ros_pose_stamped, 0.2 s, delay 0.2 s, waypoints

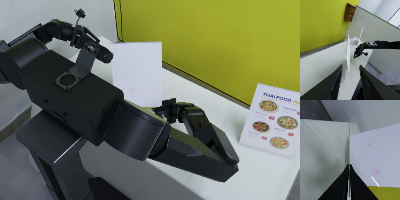R 377 7 84, -12 91 -39, 50 40 77, 2. L 353 282 327, 46 -82 -33, -73 -56 38, 44. Camera -344 -506 1153, 53 39 -75, 60 -80 0
right_pose: {position: {x: 0.3765, y: 0.0070, z: 0.0837}, orientation: {x: -0.183, y: -0.814, z: -0.516, w: 0.192}}
right_gripper: {position: 0.0024}
left_pose: {position: {x: 0.3526, y: 0.2816, z: 0.3272}, orientation: {x: 0.775, y: -0.258, z: 0.426, w: 0.388}}
left_gripper: {position: 0.0435}

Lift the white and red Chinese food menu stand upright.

right_pose: {position: {x: 0.3771, y: 0.0068, z: 0.0848}, orientation: {x: -0.183, y: -0.812, z: -0.520, w: 0.191}}
right_gripper: {position: 0.0000}
left_pose: {position: {x: 0.3559, y: 0.2785, z: 0.3235}, orientation: {x: 0.775, y: -0.258, z: 0.427, w: 0.387}}
left_gripper: {position: 0.0444}
